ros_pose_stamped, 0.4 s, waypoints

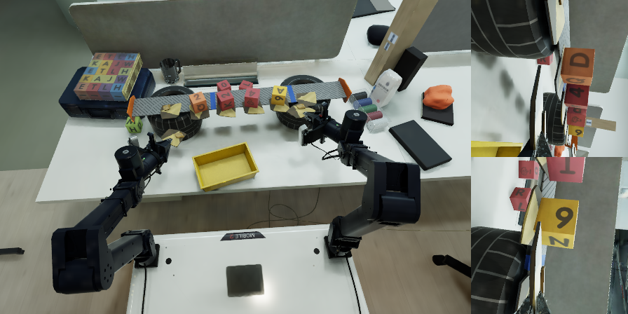R 404 -247 183, 81 54 -22, 17 14 98, 0. L 331 227 164, 87 -42 -25, 22 -12 97, 0. Camera -197 9 858, 55 0 -84, -4 -100 -3
right_pose: {position: {x: 0.4036, y: -0.2467, z: 0.1829}, orientation: {x: 0.363, y: 0.692, z: 0.546, w: 0.302}}
right_gripper: {position: 0.0004}
left_pose: {position: {x: 0.3310, y: 0.2268, z: 0.1643}, orientation: {x: 0.673, y: 0.416, z: 0.328, w: 0.517}}
left_gripper: {position: 0.0004}

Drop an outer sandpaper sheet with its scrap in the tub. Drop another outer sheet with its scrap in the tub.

right_pose: {position: {x: 0.3506, y: -0.1364, z: 0.1696}, orientation: {x: 0.210, y: 0.776, z: 0.571, w: 0.169}}
right_gripper: {position: 0.0000}
left_pose: {position: {x: 0.2755, y: 0.1288, z: 0.1369}, orientation: {x: 0.769, y: 0.289, z: 0.200, w: 0.534}}
left_gripper: {position: 0.0000}
